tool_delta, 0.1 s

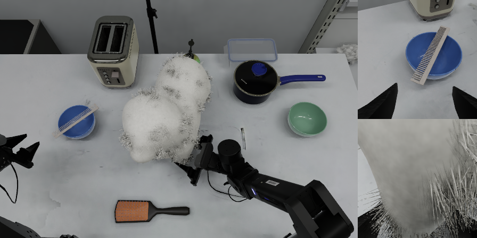R -17 834 284, -88 32 35, 37 1 93, 68. L -478 731 295, 34 57 75, 92 -1 -40, 56. Camera 895, -3 89 45, 100 3 0

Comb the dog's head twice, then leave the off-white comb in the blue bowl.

R502510513472499510460 L500500500500500500501
